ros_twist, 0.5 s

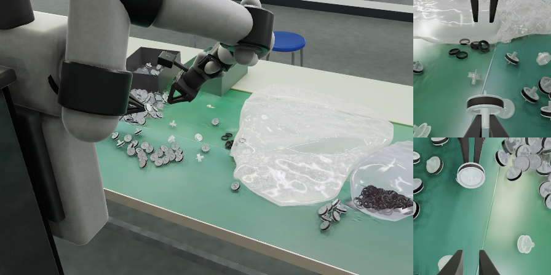R 463 13 135, -8 67 -74, 98 18 7, 10. L 445 106 94, 20 -97 -17, -98 -20 -4, 4. Camera -441 -506 692, 76 34 -55, 41 -91 0

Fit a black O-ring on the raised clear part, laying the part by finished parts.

right_twist: {linear: {x: 0.008, y: -0.115, z: -0.039}, angular: {x: -0.32, y: -0.21, z: -0.15}}
right_gripper: {position: 0.011}
left_twist: {linear: {x: -0.020, y: -0.003, z: -0.032}, angular: {x: 0.47, y: 0.06, z: -0.07}}
left_gripper: {position: 0.000}
